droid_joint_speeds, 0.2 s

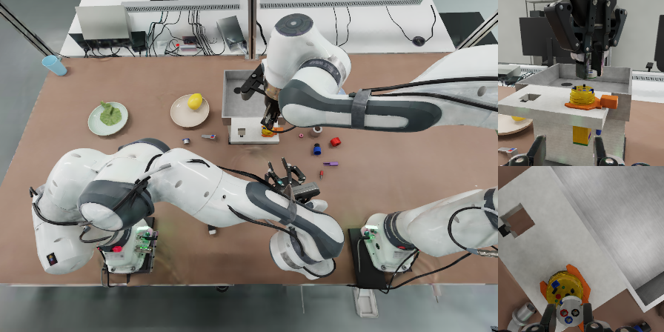R joints 23 2 31 -111 -3 115 -1, 339 -58 314, 2 1 -100, 85 -53 1, 25. L joints -64 47 -45 -91 92 60 -136, 205 -72 270, 95 27 -17, 28 -96 0, 42. Camera -54 20 937, 35 1 -94, -1 -100 -1

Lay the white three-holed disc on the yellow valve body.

[0.01, 0.04, 0.00, 0.00, -0.02, 0.03, 0.02, 1.00, 0.00, 0.00, 0.00, 0.00, 0.00, 0.00, 0.00, 0.50]
